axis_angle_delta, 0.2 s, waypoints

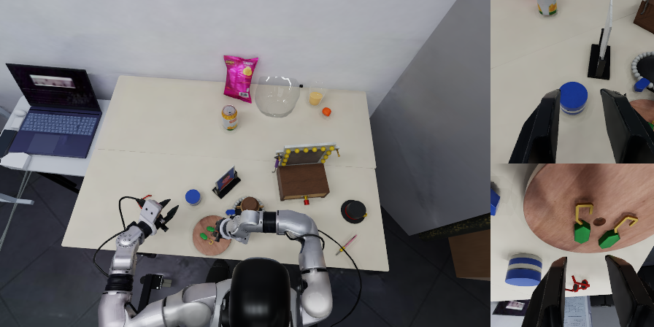R 207 144 65, 10 50 -86, -97 23 1, 30. L 256 283 174, 77 -47 -42, -52 -85 0, 31. Camera 56 42 1001, 40 2 -92, 7 -100 1

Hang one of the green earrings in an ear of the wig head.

right position: 0.4 2.2 -3.6; rotation: -0.92 0.02 0.39 0.2; gripper: 3.1
left position: 0.0 0.0 0.0; rotation: -0.09 0.18 0.98 0.3; gripper: 3.4
